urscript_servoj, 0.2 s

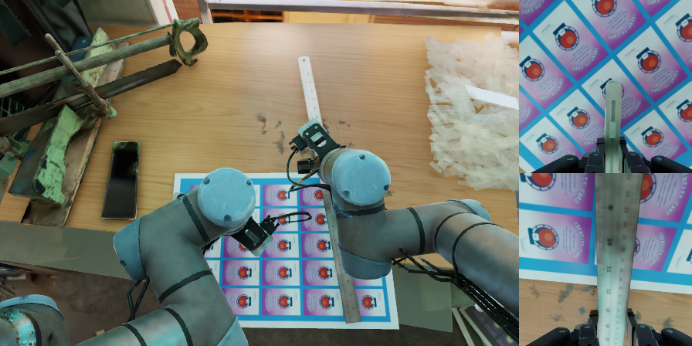R joints 104 -68 124 -176 -91 2, 544 -56 49, 48 11 -87, -22 98 0, 30. L joints 37 -89 132 -130 -79 -108, 375 142 53, 12 17 -98, -82 57 0, 16. Camera 196 6 802, 37 10 -92, 12 -99 -6
servoj([1.8191, -1.1853, 2.1702, -3.0657, -1.5802, 0.0405]) # right
rq_move(167) # right
servoj([0.6467, -1.5493, 2.3058, -2.2605, -1.3822, -1.8785]) # left
rq_move(209) # left

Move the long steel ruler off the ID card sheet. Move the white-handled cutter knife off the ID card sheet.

rq_move(255) # right
servoj([0.6477, -1.5450, 2.3075, -2.2672, -1.3822, -1.8776]) # left
rq_move(254) # left
